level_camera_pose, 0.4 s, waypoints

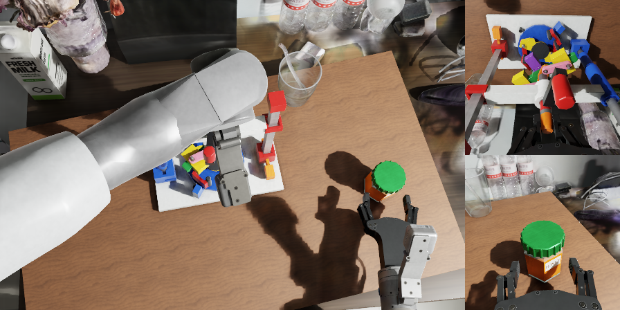R 290 924 221, 6 25 97, 100 0 -6, 68. L -33 738 308, -9 96 26, -97 -2 -26, 16. Camera 1042, 0 95 32, 100 0 0
R572731305506525597600500494068 L492685327491596526403498474016

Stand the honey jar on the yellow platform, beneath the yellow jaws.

R573733313507524597600500492069 L492685327492596526403498474005
